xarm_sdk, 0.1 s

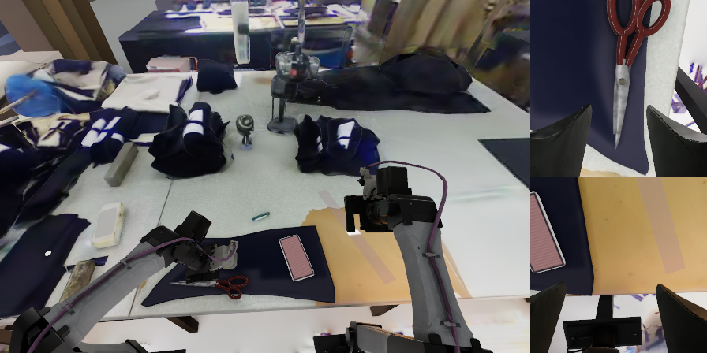R 271 -357 259, 51 -6 -86, -9 -100 2, 86. L 222 129 130, 1 -39 -92, -100 3 -2, 52. Camera -48 -41 853, 68 -5 -73, -8 -100 -1
right.set_servo_cartesian([271.5, -357.1, 259.3, 178.5, -30.6, -4.3])
right.set_gripper_position(845)
left.set_servo_cartesian([222.4, 128.6, 130.4, -178.6, -22.8, -92.3])
left.set_gripper_position(506)

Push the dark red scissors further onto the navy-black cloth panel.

right.set_servo_cartesian([270.7, -353.1, 257.9, 179.9, -29.9, -1.0])
right.set_gripper_position(850)
left.set_servo_cartesian([213.6, 106.5, 101.3, -179.7, -23.9, -102.3])
left.set_gripper_position(491)
